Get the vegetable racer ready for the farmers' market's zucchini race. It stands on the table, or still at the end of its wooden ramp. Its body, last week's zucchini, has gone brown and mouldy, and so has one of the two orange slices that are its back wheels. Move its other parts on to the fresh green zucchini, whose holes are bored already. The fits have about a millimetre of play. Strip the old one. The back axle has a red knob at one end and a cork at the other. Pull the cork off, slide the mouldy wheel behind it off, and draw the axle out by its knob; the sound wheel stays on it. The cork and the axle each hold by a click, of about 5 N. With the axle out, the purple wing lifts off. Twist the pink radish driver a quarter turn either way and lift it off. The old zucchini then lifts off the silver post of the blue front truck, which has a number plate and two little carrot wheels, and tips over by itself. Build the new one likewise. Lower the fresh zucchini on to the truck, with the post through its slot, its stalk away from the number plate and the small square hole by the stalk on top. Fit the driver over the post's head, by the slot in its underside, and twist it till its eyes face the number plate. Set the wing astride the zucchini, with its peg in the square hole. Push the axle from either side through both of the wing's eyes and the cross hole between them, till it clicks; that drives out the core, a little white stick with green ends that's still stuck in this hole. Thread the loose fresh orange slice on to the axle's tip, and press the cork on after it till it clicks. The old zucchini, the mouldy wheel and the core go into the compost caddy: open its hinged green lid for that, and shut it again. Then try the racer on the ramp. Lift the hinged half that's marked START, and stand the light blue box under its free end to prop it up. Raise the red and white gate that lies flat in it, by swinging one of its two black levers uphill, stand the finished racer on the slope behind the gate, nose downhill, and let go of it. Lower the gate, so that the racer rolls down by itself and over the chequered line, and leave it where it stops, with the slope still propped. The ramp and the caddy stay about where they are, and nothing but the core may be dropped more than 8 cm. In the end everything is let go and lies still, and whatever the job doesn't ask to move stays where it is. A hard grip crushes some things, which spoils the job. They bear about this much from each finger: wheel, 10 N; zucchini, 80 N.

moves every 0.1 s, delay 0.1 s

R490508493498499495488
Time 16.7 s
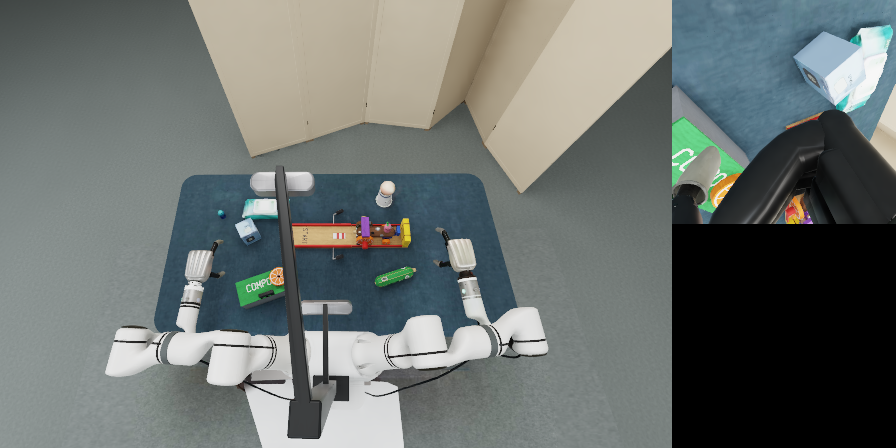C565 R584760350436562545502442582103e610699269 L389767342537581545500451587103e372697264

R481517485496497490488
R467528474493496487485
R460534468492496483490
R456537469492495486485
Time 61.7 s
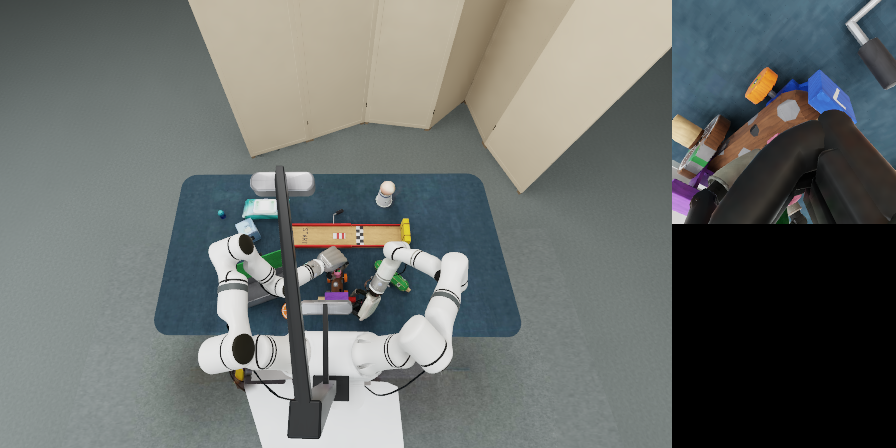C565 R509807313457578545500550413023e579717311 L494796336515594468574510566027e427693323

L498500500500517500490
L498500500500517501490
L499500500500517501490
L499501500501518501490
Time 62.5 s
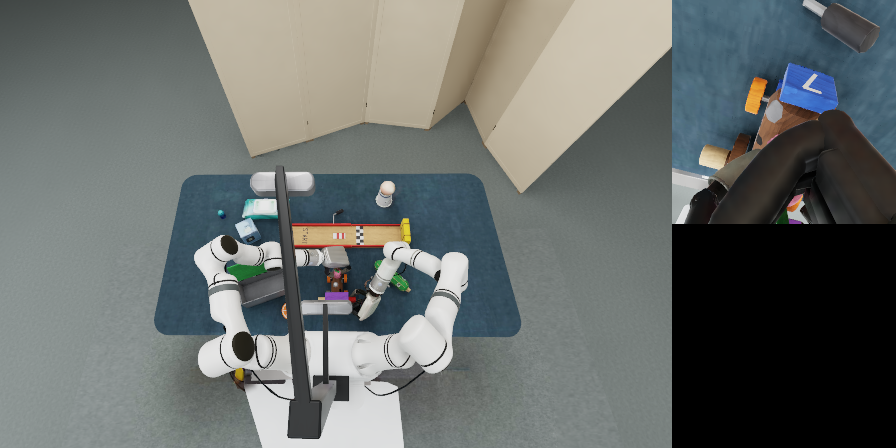C565 R509807313457578545500550413023e579717311 L494796336500592462596511526027e419693322

L501500499502519500490
L501500499501515500490
L501500499501512500490
L501500499501506500490
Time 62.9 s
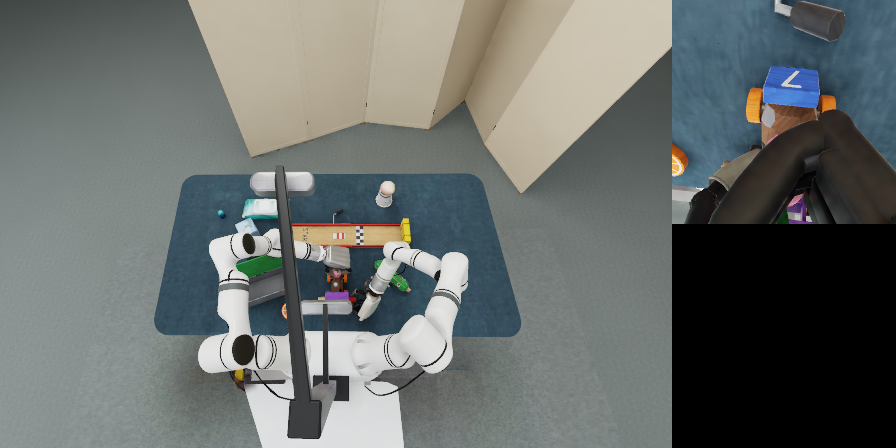C565 R509807313457578545500550413023e579717311 L494796336491593465599511504027e430691324

hold
L501500499500501500524
L500500499500501500524
L501500499500500500513
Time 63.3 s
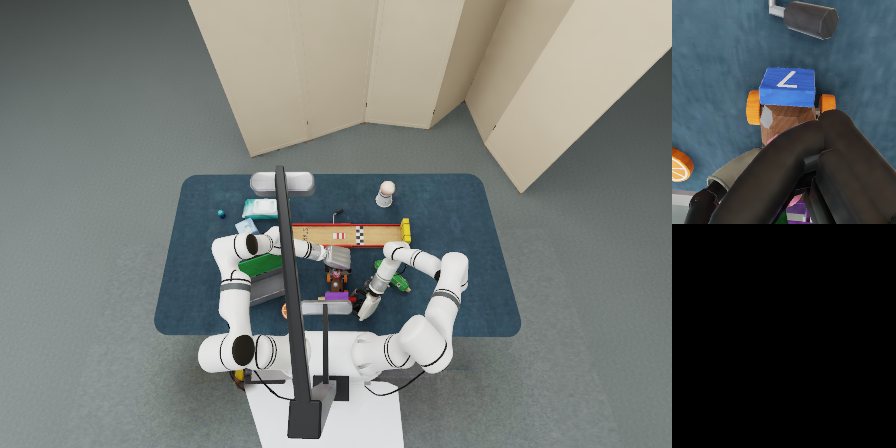C565 R509807313457578545500550413023e579717311 L494796336490593466599511500033e431691324

L501499500500500500505
hold
hold
hold
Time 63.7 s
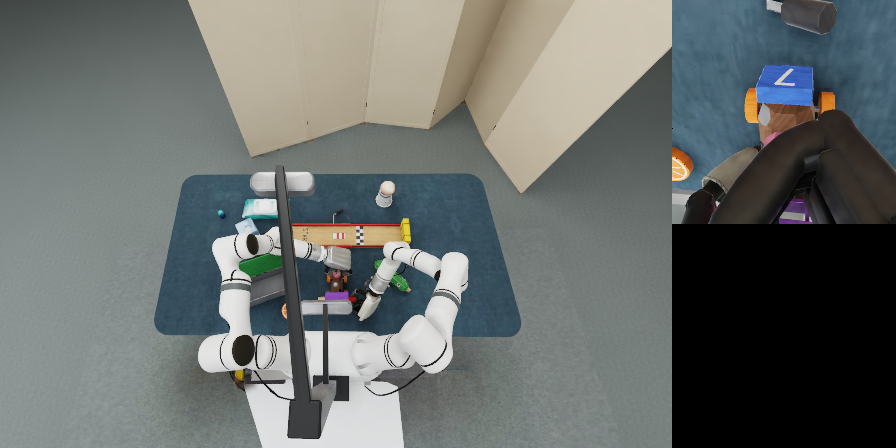C565 R509807313457578545500550413022e579717311 L494796336490593466599511500039e431691324

L499500501500490500500
L499500501500481500500
L499500499498475500500
L499500503499475500500
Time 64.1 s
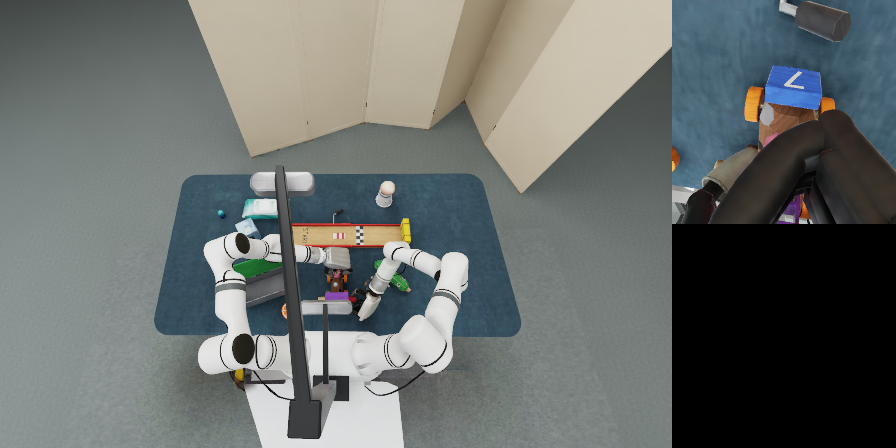C565 R509807313457578545500550413022e579717311 L494796336495594467598511516039e424692323

L498500498497483500500
L503497491493485497500
L502500494496486498500
L500501497496479499500e528484511
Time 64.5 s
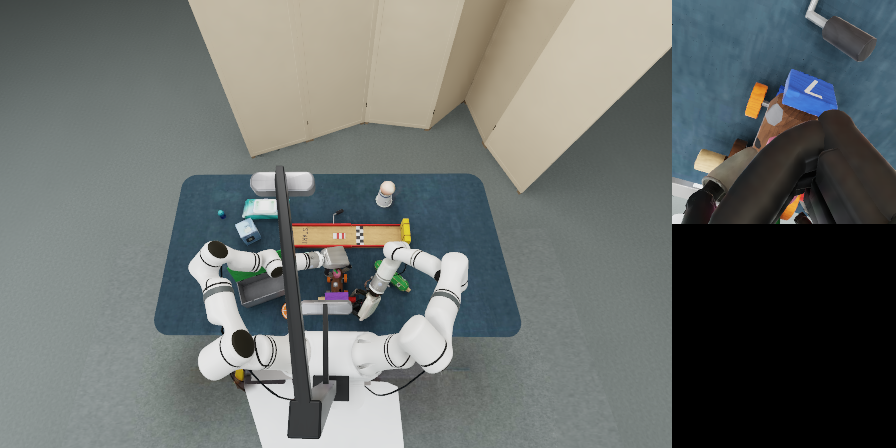C565 R509807313457578545500550413022e579717311 L494796336503594467592510537039e412697319

L498501500498477500500e533486512
L499500502500476500500
L499501500500481500500
L500501498499485500500
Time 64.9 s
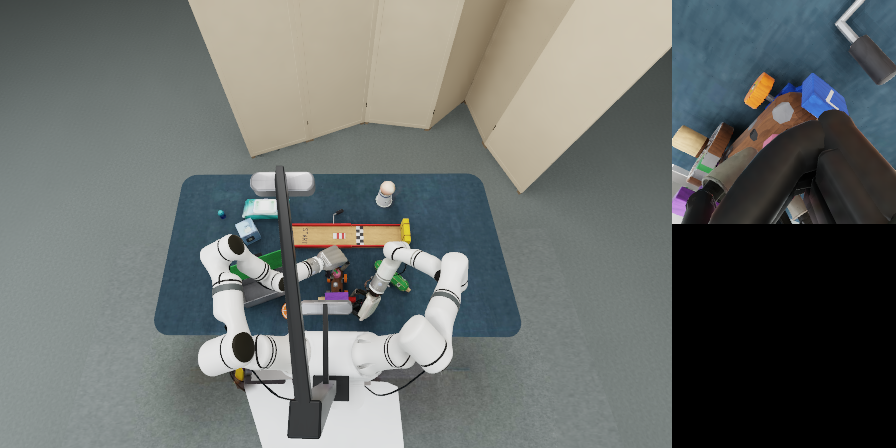C565 R509807313457578545500550413022e579717311 L494796337514594468577510563039e422694323

L500501499499492500500
L501500497
L501500498500500500467
L501500498500500500467
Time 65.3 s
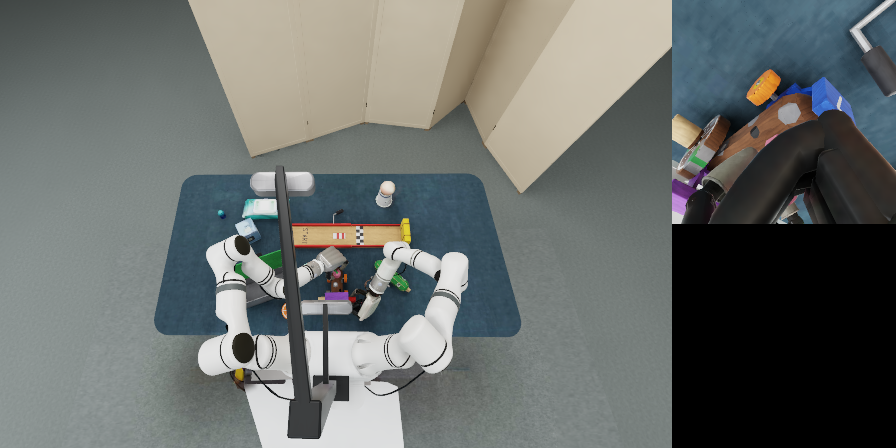C565 R509807313457578545500550413022e579717311 L493796336517594469570511571033e425695323

L501500498500501500487
L501500499500501500488
L500500499500500500488
hold
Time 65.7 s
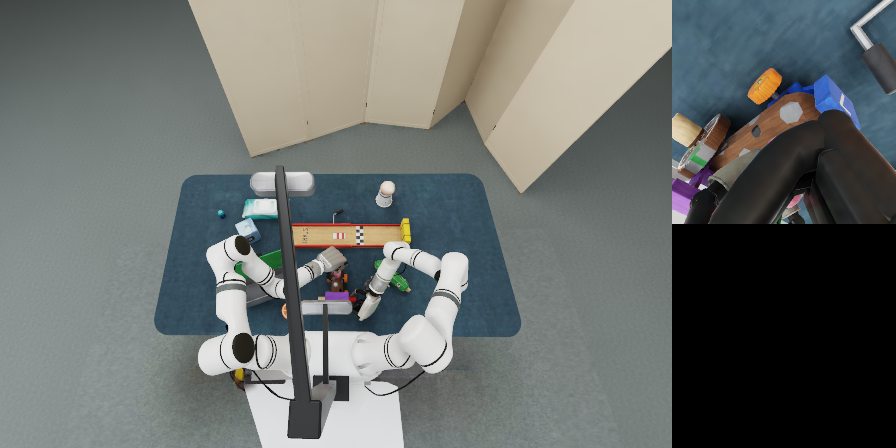C565 R509807313457578545500550413022e579717311 L494796336517594469570510570027e425695323

hold
hold
hold
L500501500500507500490
L500501500499513500490
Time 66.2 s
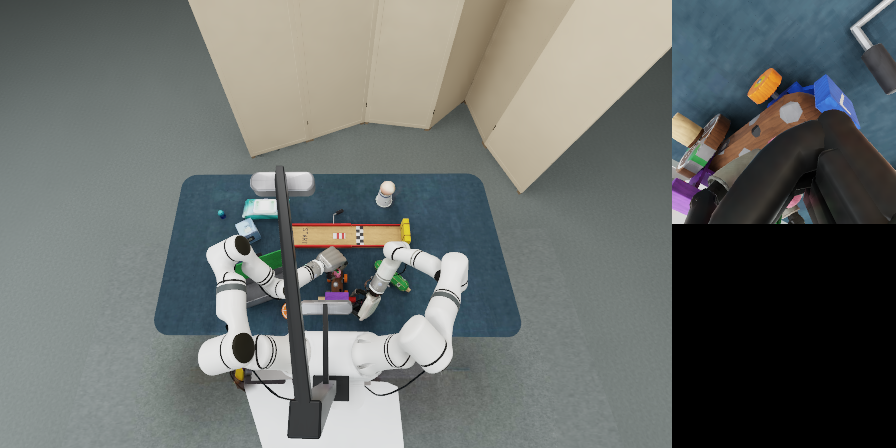C565 R509807313457578545500550413022e579717311 L494796336517594469571510569027e425695323

L499500501500516501490
L499500501501518501490
L499500501500518500490
L499500501500518500490
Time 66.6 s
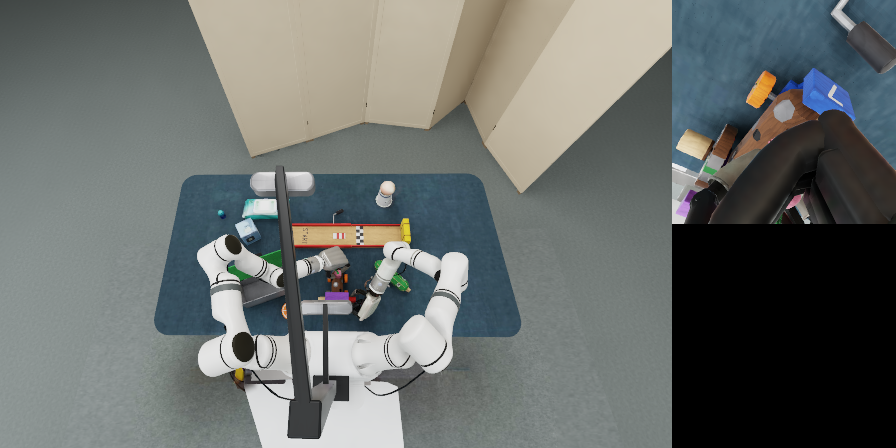C565 R509807313457578545500550413022e579717311 L494796336509593465585511551027e419694322

L500499499501517500490
L498500501502511501490
L498502502502512501490
L499501501501516500490
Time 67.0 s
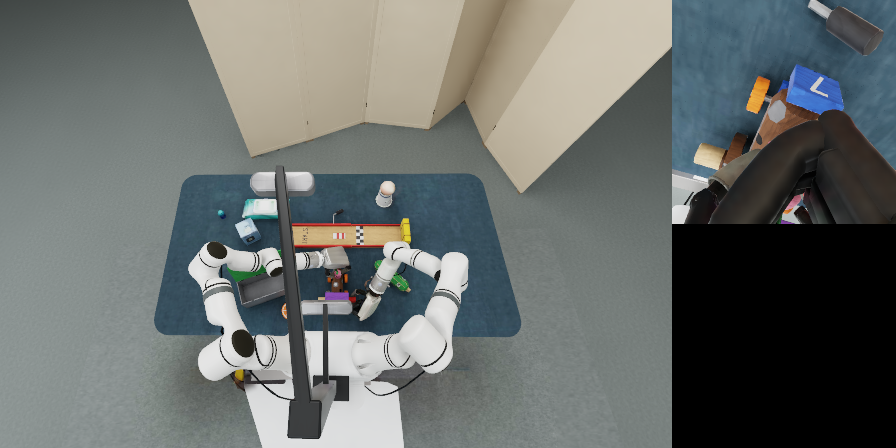C565 R509807312457578545500550413022e579717311 L494796336503593462593511535027e412697319

L498500501504523501490
L499500500504522501490
L500500500502519501490
L500500499501515500490
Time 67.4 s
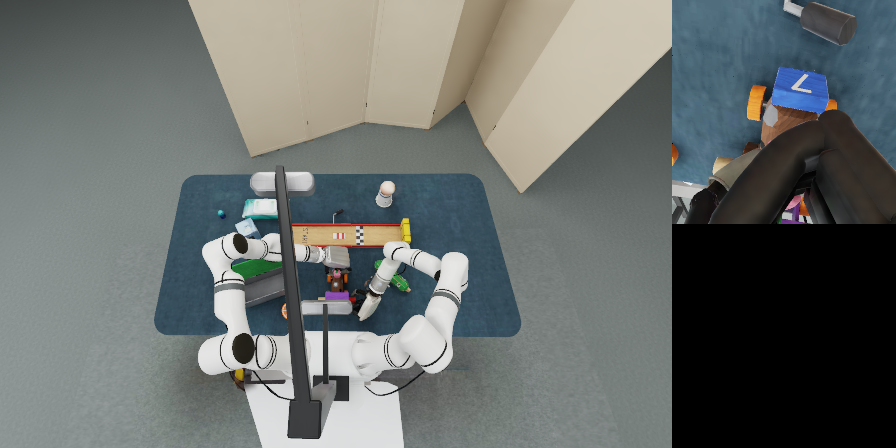C565 R509807312457578545500550413022e579717311 L494796336494593464599511511027e426691323

L500500500501512500490
L501499497500508500490
L503496495501505500490
L501497498
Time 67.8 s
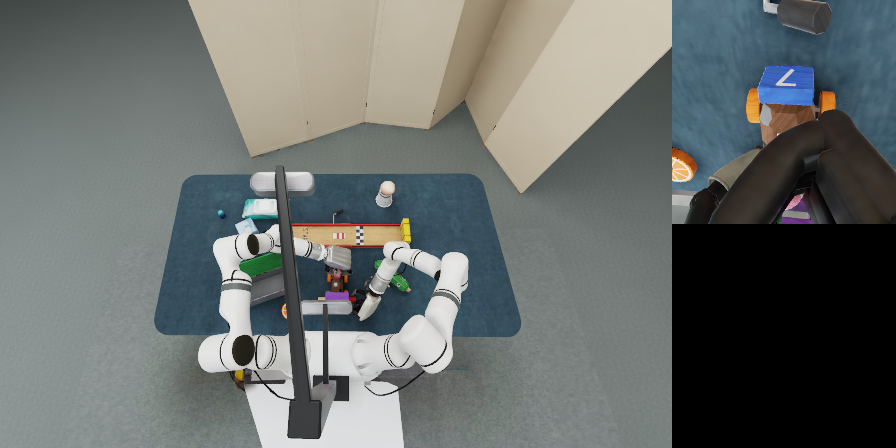C565 R509807312457578545500550413022e579717311 L494795336489593466599511496027e432692324

L500498500
L499499502
L499499502
L498500503
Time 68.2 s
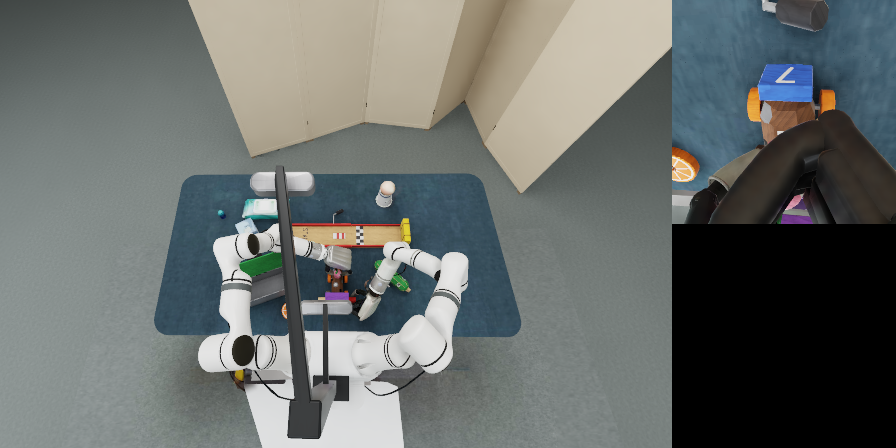C565 R509807312457578545500550413022e579717311 L494795336488593466599511495027e432691324

L498500503
L498500503
L498501503
L498501503500497501490
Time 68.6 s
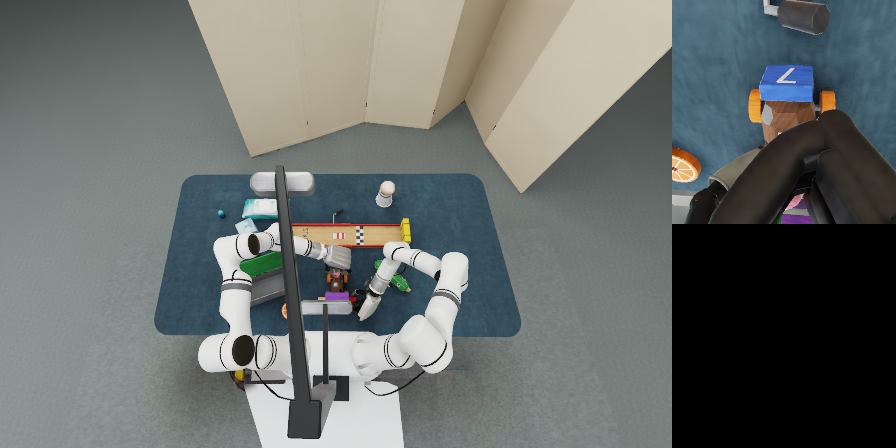C565 R509807312457578545500550413022e579717311 L494794337489593466599510495027e432691324

L498501502500494501490
L499500501500496500490
L501499500
L502499499
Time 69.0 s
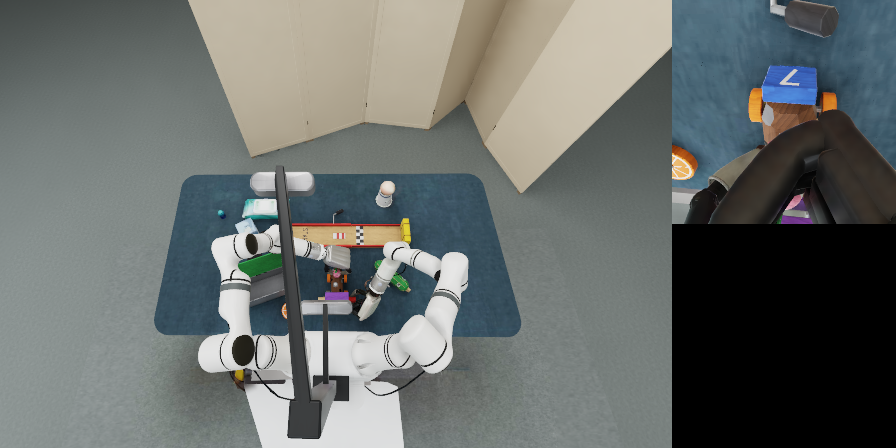C565 R509807313457578545500550413022e579717311 L493795336489593466599511499027e431691324

L502499499
L501499499
L502499498
L502499498
